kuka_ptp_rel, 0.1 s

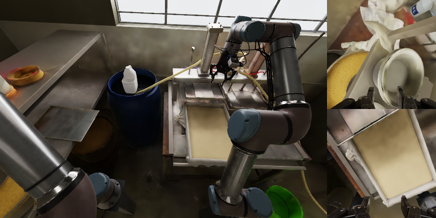R joints 90 -67 38 -45 -83 -155, 529 -212 469, -28 13 -95, -42 -91 0, 55. L joints 145 -116 72 -60 -60 27, -74 739 623, -29 46 -84, -44 71 54, 40. Camera -128 57 934, 67 4 -74, 9 -100 2

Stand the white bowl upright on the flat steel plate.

R: GRIP(55.2)
L: PTP_REL {A1 1.75, A2 -0.14, A3 2.29, A4 -2.93, A5 -0.58, A6 1.86}
L: GRIP(39.6)
